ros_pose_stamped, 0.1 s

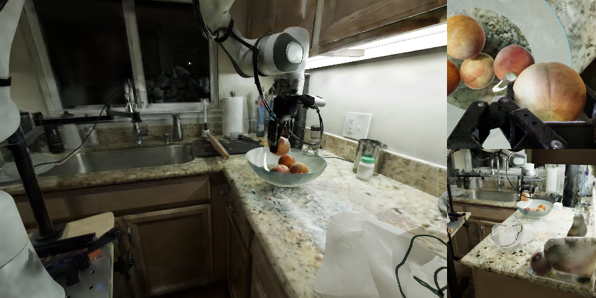R 653 60 160, -8 0 -100, -94 -33 8, 71. Camera 208 -344 350, 47 82 -31, 87 -50 -1
pose: {position: {x: 0.6531, y: 0.0603, z: 0.1603}, orientation: {x: 0.814, y: -0.579, z: -0.033, w: 0.026}}
gripper: {position: 0.0712}

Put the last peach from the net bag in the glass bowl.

pose: {position: {x: 0.6858, y: 0.1306, z: 0.1265}, orientation: {x: 0.828, y: -0.558, z: -0.031, w: 0.047}}
gripper: {position: 0.0710}
